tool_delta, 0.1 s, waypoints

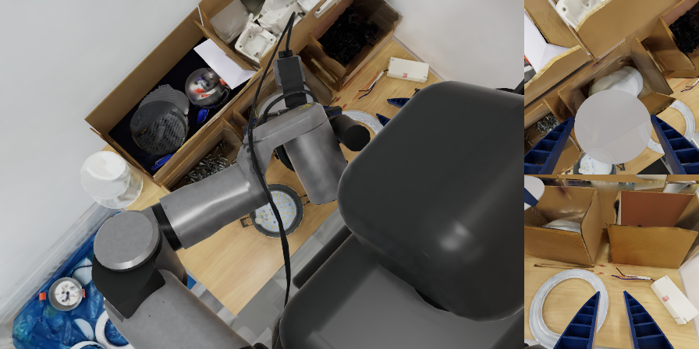R 229 1157 291, -63 60 49, 61 -1 79, 30. L 42 1086 263, -9 92 39, 98 0 22, 96. Camera 1226, 0 99 15, 100 0 0

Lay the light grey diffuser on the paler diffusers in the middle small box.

R500500500500500500501 L542508525500503498496
